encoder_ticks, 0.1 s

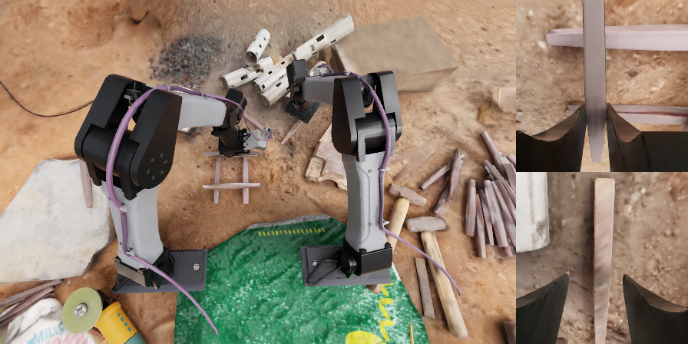R joints 10 145 103 -25 25 43, 531 -192 48, 43 -34 -83, -62 -79 0, 55. L joints -24 128 79 -35 9 66, 365 83 56, 2 -18 -98, -100 0 -2, 19. Camera 51 -1 676, 36 -2 -93, -3 -100 1
2165,3697,3222,1767,2327,2540,55,1776,3504,2942,1649,2153,2795,19

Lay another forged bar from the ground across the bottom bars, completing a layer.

2165,3736,3211,1790,2320,2550,54,1774,3535,2940,1652,2151,2792,0
